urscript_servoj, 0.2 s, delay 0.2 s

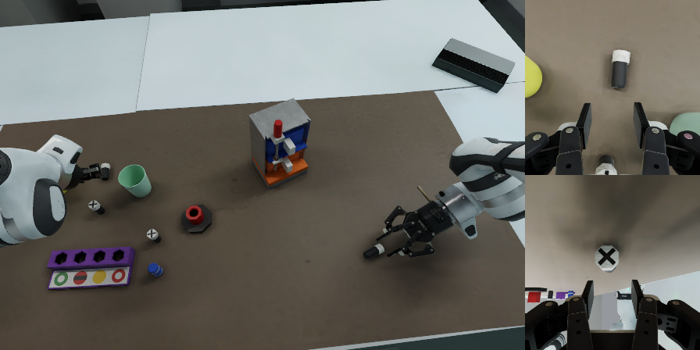R joints 6 6 -26 -141 44 98 25, 344 -349 51, -28 79 -54, -95 -32 1, 44. L joints -25 6 23 -136 -6 171 -4, 621 451 85, 47 5 -88, 19 -98 5, 44. Camera 145 -5 810, 51 -5 -86, -10 -99 0
servoj([0.0964, 0.1061, -0.4536, -2.4629, 0.7728, 1.7023, 0.4324]) # right
rq_move(129) # right
servoj([-0.4376, 0.1126, 0.4079, -2.3729, -0.1051, 2.9920, -0.0772]) # left
rq_move(128) # left

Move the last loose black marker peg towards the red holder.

servoj([0.0817, 0.1103, -0.4398, -2.4567, 0.7921, 1.6913, 0.4274]) # right
rq_move(128) # right
servoj([-0.5134, -0.1368, 0.5264, -2.1488, -0.0525, 2.1087, -0.4115]) # left
rq_move(129) # left
